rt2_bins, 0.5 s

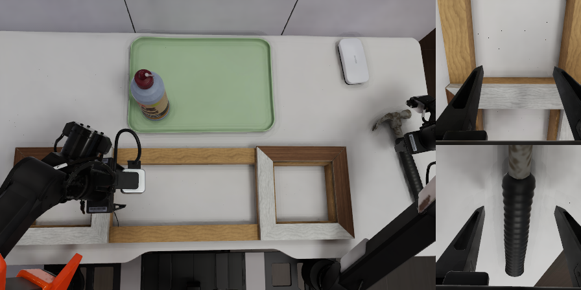R 324 -538 40, 0 0 -100, 19 -98 0, 66. L 217 161 118, 0 -35 -94, -100 -1 0, 68. Camera 146 1 873, 21 -6 -98, -2 -100 6

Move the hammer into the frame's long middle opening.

0 127 128 111 129 128 130 189 128 128 128 128 128 128 73
